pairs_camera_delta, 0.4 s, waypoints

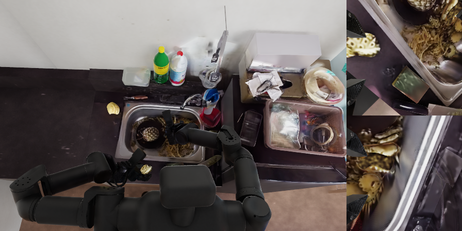R 15 55 1409, 10 -19 98, 95 -28 -15, 64. L -151 299 1205, 38 20 90, 67 61 -42, 69. Camera 1329, 1 -37 -93

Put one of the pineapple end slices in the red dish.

R: position x=+44 y=+4 z=+64 rotation rx=+8.0 ry=+1.9 rz=+9.9 grip=-1 | L: rotation rx=+0.1 ry=+0.0 rz=+0.0 grip=+1
